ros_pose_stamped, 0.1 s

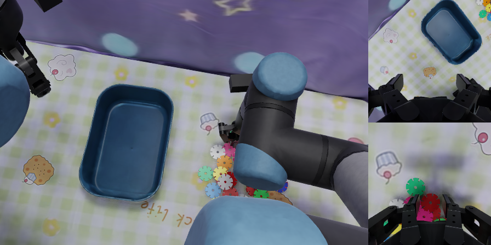R 364 -130 21, -1 3 -100, 21 -98 -3, 37. L 326 230 312, -1 1 -100, -68 -73 0, 85. Camera 79 -35 802, 37 5 -93, 13 -99 0
right_pose: {position: {x: 0.3641, y: -0.1297, z: 0.0210}, orientation: {x: -0.994, y: -0.107, z: 0.001, w: 0.017}}
right_gripper: {position: 0.0370}
left_pose: {position: {x: 0.3260, y: 0.2303, z: 0.3115}, orientation: {x: -0.930, y: 0.368, z: 0.005, w: 0.002}}
left_gripper: {position: 0.0849}

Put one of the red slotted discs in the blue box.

right_pose: {position: {x: 0.3641, y: -0.1297, z: 0.0208}, orientation: {x: -0.994, y: -0.107, z: 0.001, w: 0.017}}
right_gripper: {position: 0.0301}
left_pose: {position: {x: 0.3259, y: 0.2303, z: 0.3114}, orientation: {x: -0.930, y: 0.368, z: 0.006, w: 0.002}}
